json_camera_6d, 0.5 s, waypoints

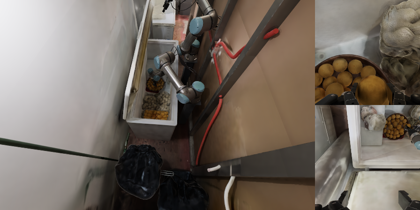R 61 -1020 1409, -49 35 80, -8 89 -44, 88. L -10 -302 1957, 27 46 85, -34 87 -36, 52. Camera 1851, 0 -45 -89
{"right": {"position": [0.061, -1.020, 1.409], "rotation": [0.866, 0.286, 0.411, -0.084, 0.892, -0.444], "gripper": 0.088}, "left": {"position": [-0.010, -0.302, 1.957], "rotation": [0.899, 0.194, -0.392, -0.345, 0.866, -0.363], "gripper": 0.052}}

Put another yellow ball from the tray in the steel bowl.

{"right": {"position": [0.061, -1.020, 1.409], "rotation": [0.866, 0.286, 0.411, -0.084, 0.892, -0.444], "gripper": 0.088}, "left": {"position": [-0.005, -0.289, 2.027], "rotation": [0.899, 0.189, -0.394, -0.340, 0.868, -0.361], "gripper": 0.068}}
